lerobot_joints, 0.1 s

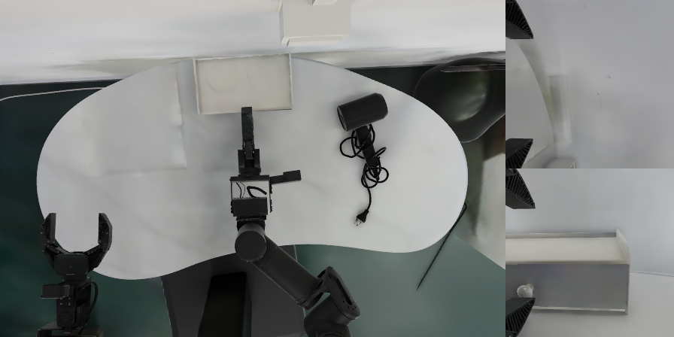R joints -4 -21 41 -100 -111 -47 -10, 543 -180 71, 95 -7 -29, -29 2 -96, 99. L joints 46 15 7 -148 12 22 0, 374 235 207, 96 -12 -25, -13 -99 -4, 108. Camera 570 -206 1166, -16 3 -99, -12 -99 -1
{"right_j1.pos": -4.5, "right_j2.pos": -21.1, "right_j3.pos": 40.8, "right_j4.pos": -99.6, "right_j5.pos": -111.2, "right_j6.pos": -47.1, "right_j7.pos": -9.6, "right_grip.pos": 92, "left_j1.pos": 46.1, "left_j2.pos": 14.8, "left_j3.pos": 6.7, "left_j4.pos": -148.4, "left_j5.pos": 12.0, "left_j6.pos": 22.5, "left_j7.pos": 0.4, "left_grip.pos": 100}

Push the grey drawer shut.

{"right_j1.pos": -0.2, "right_j2.pos": -22.8, "right_j3.pos": 42.0, "right_j4.pos": -105.0, "right_j5.pos": -108.7, "right_j6.pos": -49.6, "right_j7.pos": -11.1, "right_grip.pos": 91, "left_j1.pos": 46.1, "left_j2.pos": 14.8, "left_j3.pos": 6.7, "left_j4.pos": -148.4, "left_j5.pos": 12.0, "left_j6.pos": 22.5, "left_j7.pos": 0.4, "left_grip.pos": 100}
